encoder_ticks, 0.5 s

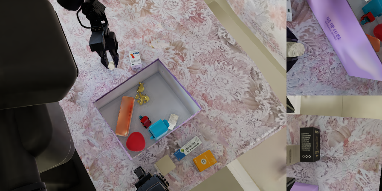R joints -39 -76 85 -134 66 -32 57, 199 -233 94, 10 5 -99, -24 97 2, 102. L joints -9 78 -58 -113 -1 -3 -39, 233 245 60, -3 -53 -85, -94 30 -15, 25. Camera 173 -221 955, 13 31 -94, 92 -39 0
1608,1185,3011,528,2801,1686,2692,102,1949,2936,1391,758,2034,2013,1609,25

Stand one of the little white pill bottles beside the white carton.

1608,1185,3011,528,2801,1686,2692,103,2010,2754,1439,1139,2271,1628,1511,0
